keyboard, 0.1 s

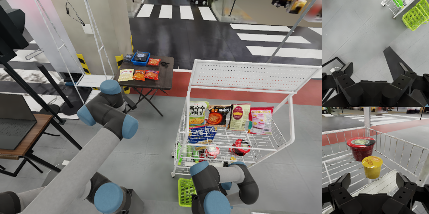R 763 1410 430, 59 36 73, 78 -1 -63, 85. L -197 650 409, 0 100 0, 70 0 -72, 85. Camera 956, 2 76 65, 100 -2 0

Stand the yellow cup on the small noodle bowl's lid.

-
